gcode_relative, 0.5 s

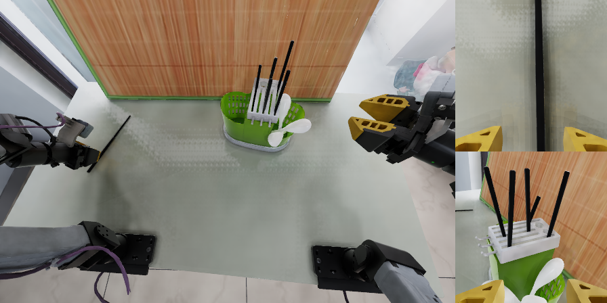R 266 -226 278, 62 78 -12, 79 -60 12, 34. L 270 465 40, 46 -13 -88, -35 -93 -5, 34. Camera 58 -1 551, 41 5 -91, 6 -100 -3

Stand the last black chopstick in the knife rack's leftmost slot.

T1 G91 G1 X0.0 Y0.0 Z0.0 A0.0 B0.0 C0.0 S34.2
T2 G91 G1 X0.6 Y0.3 Z0.4 A0.0 B0.0 C0.0 S34.1
